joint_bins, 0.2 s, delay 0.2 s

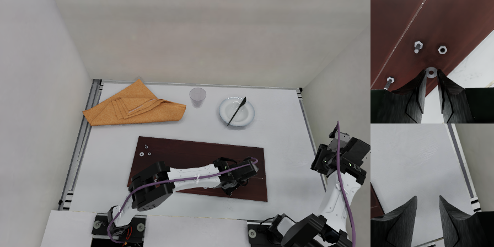R joints -38 67 55 -42 -11 -15, 241 -459 157, 57 -20 -80, -32 -95 1, 31. L joints -69 121 92 -37 -7 -14, 173 -126 41, 24 -33 -92, -81 -59 0, 19. Camera -102 37 995, 51 3 -86, 5 -100 0

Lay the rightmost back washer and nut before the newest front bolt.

128 127 127 129 127 128 86 128 128 128 128 128 128 16
